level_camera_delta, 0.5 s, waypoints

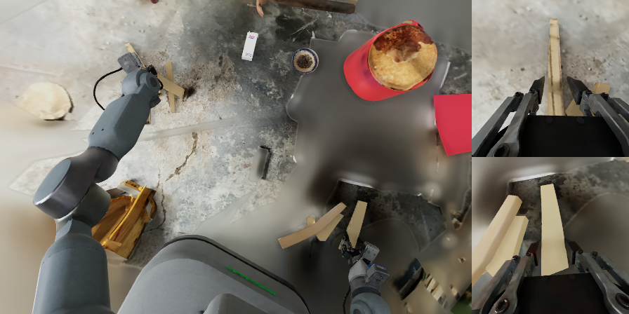R 419 991 -235, 21 85 48, 92 -1 -38, 45. L -340 989 366, -26 85 46, 86 -1 51, 44. Camera 1011, 0 100 5, 100 0 0

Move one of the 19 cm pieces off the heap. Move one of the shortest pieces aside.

R501509499500500500514 L496510501500499500456
